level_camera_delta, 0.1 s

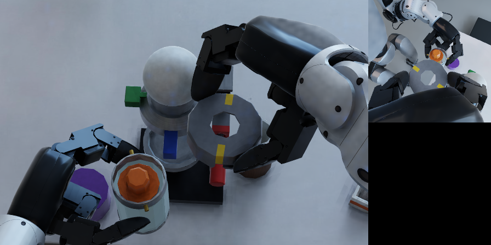R 34 555 286, -54 80 -27, -45 0 89, 61, tips -17 39 128, -19 110 126, -50 35 57. L -43 672 276, 97 24 7, -7 1 100, 52, tips 9 49 127, 11 111 135, 44 38 56. Camera 863, 0 89 46, 100 0 0

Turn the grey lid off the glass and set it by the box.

R534547512501529500457i500500500 L500503499499500500456t500500500i500500500
